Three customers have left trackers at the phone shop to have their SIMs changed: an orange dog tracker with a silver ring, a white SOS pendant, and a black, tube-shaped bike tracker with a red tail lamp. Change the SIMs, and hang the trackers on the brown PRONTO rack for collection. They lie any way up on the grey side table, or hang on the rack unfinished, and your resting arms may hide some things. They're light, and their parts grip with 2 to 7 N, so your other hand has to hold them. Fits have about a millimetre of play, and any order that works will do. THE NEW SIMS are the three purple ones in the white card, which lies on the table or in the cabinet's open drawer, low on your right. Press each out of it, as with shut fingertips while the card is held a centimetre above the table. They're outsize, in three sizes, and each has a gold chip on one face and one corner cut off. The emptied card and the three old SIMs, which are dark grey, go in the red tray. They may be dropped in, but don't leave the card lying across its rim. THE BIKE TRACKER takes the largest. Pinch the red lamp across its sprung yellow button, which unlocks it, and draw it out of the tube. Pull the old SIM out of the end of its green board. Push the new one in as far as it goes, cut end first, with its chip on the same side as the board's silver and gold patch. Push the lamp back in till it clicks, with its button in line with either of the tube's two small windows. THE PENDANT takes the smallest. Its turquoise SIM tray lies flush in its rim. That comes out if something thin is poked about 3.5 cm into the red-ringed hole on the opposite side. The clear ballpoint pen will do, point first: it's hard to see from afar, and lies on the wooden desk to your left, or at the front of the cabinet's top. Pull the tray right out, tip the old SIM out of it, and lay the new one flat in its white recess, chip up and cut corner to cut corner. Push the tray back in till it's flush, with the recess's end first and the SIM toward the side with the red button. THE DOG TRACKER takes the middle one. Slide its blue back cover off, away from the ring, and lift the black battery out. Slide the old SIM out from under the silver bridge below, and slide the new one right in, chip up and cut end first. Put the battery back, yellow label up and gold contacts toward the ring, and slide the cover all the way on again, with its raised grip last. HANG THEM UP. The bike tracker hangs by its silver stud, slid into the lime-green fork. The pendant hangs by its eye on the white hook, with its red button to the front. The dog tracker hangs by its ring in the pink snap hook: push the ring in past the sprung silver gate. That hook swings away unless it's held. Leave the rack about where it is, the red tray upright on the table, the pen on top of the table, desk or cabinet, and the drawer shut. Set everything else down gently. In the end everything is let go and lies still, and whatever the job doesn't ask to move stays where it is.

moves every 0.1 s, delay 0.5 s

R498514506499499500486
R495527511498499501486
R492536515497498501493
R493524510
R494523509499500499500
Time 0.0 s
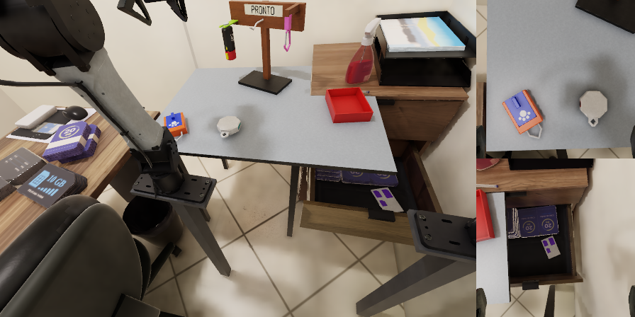C547 R624535348514588546596500471098 L454538398513589544596499473098

R495526512500500499500
R493533514498500500500
R495523509
R495524510
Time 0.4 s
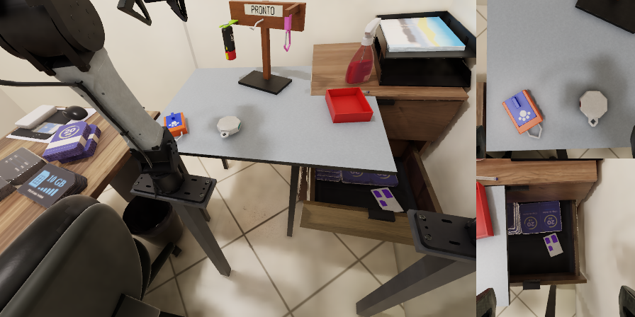C547 R623545351511590543596501473085 L454538398513589544596499473098

R496530514498501500500
R494538515496500500500
R496528511497500500500
R495528510497500500500
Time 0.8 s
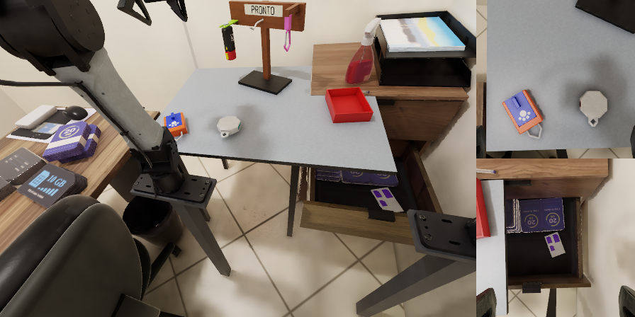C547 R621555355510590542597501475085 L454538398513589544596499473098

R495529514498500500500
R493538516497500500500
R495530510497500501500
R495529510497500501500
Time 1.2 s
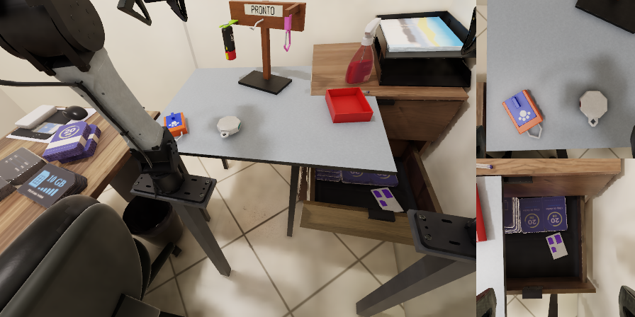C547 R619565359509591539597501476085 L454538398513589544596499473098

R495530514498500500500
R493539516496499500500
R494531509496500500500
R496530507
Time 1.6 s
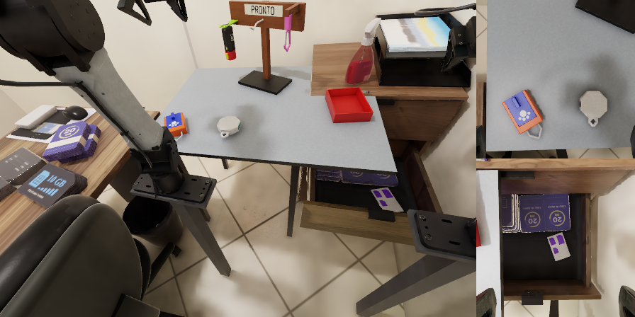C547 R618576364508593537597500477085 L454538398513589544596499473098

R497532509499501500500
R496537507
R497542503497500500500
R498542501
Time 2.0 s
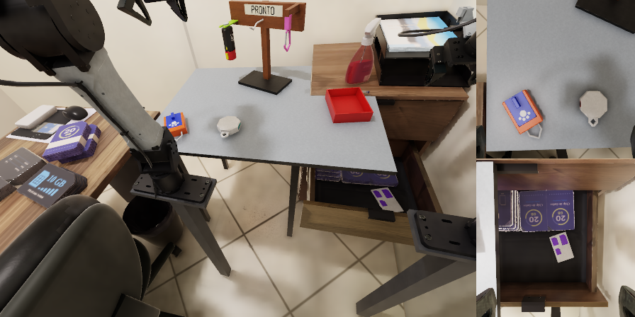C547 R616587368507594534598500478085 L454538398513589544596499473098

R498534500
R498535497
R500537499499501500500
R500533498
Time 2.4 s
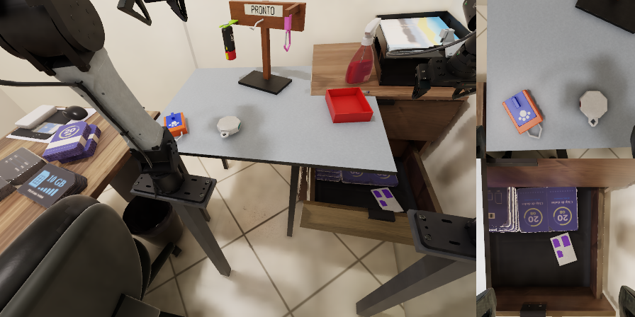C547 R616598371507594533597501478085 L454538398513589544596499473098

R500536496
R502537499
R502533498
R501537494498502500500
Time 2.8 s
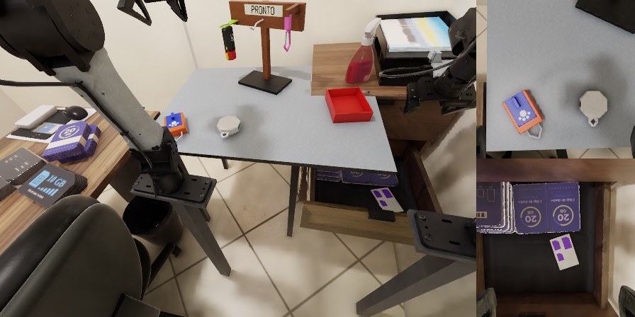C547 R616610371507594533597500478085 L454538398513589544596499473098

R502538498
R502533497
R501536494
R502537498
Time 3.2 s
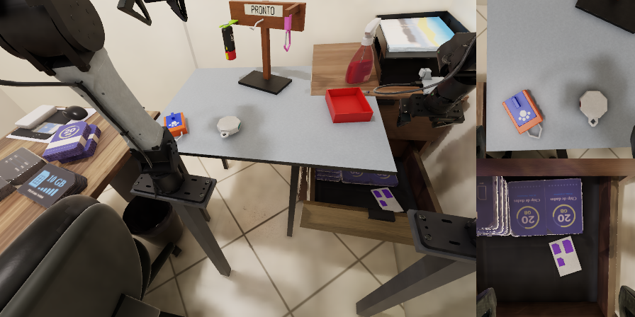C547 R616622371507594533597500478085 L454538398513589544596499473098

R502533497
R500537494
R500537498
R500533498
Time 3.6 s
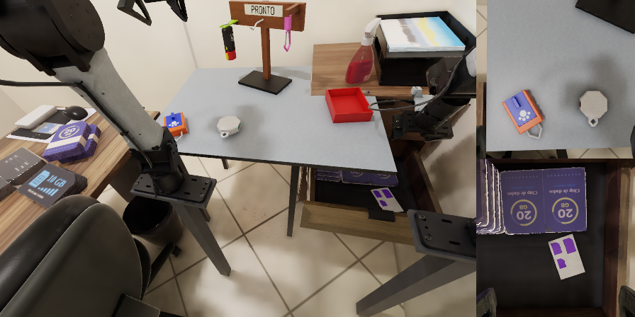C547 R615634370507594533597500477085 L454538398513589544596499473098

R498534499499499500500
R497535505501498499500
R497531505500497499500
R496532507500496499500
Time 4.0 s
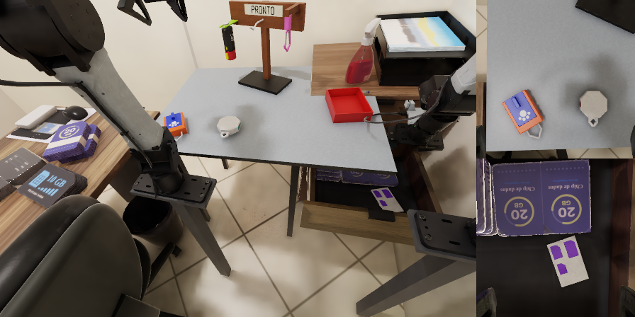C547 R615645370507594533597500477085 L454538398513589544596499473098

R496533513502495499500
R496529513502495499500
R497532505501495499500
R499534505502494499500
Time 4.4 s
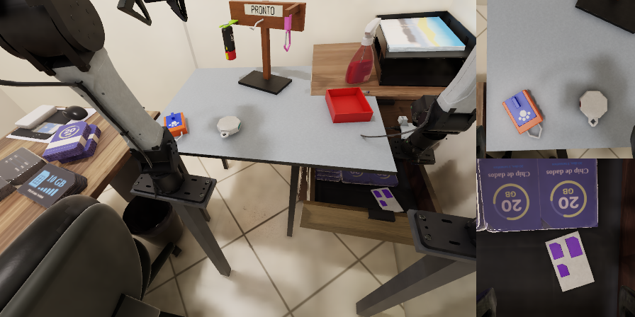C547 R615658367507595530597501477085 L454538398513589544596499473098

R500529504502495500500
R501530497501491500500
R504530495503488500500
R507533490503486500500
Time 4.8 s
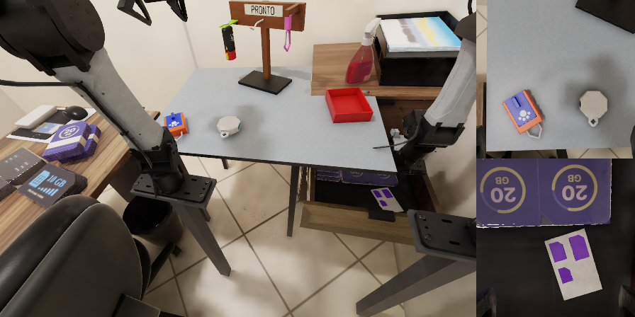C547 R614670367506595530598500480085 L454538398513589544596499473098

R509531484501486500500
R507523489501488500500
R507516496503488500500
R508512500505489499500
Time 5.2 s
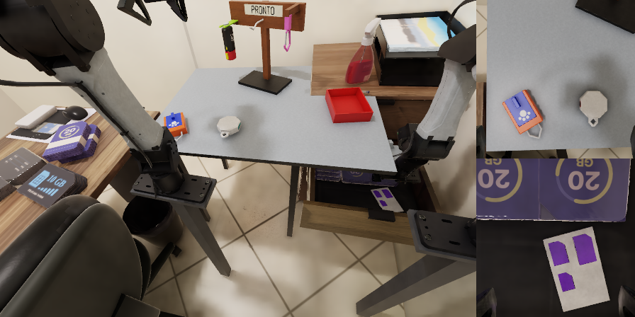C547 R613681365505595531599499487085 L454538398513589544596499473098

R509511500504491499500
R507510498503492499500
R506508500503493499500
R506507501503494500500
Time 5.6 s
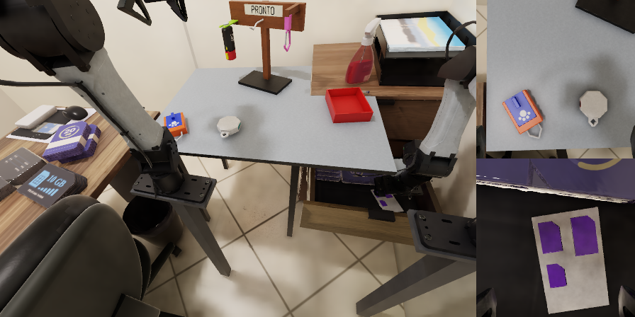C547 R615689358502596529600499496085 L454538398513589544596499473098

R505506503503495500500
R501505504503497501500
R496505505502497502500
R494505505502498503500
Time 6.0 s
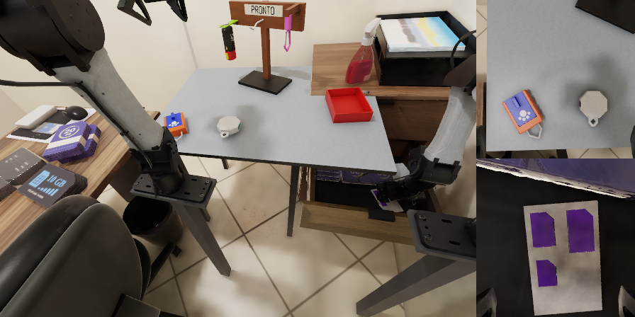C547 R618692356501595531600498504085 L454538398513589544596499473098

R496503506502498502500
R497503505
R498502505
R498502505
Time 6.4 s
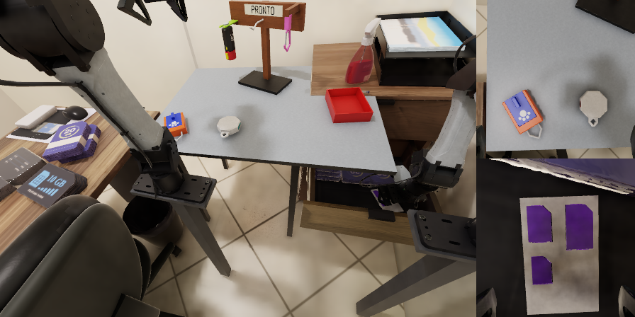C547 R618694355500595531600498506085 L454538398513589544596499473098

R498502504
R498502504
R498502503
R499501502
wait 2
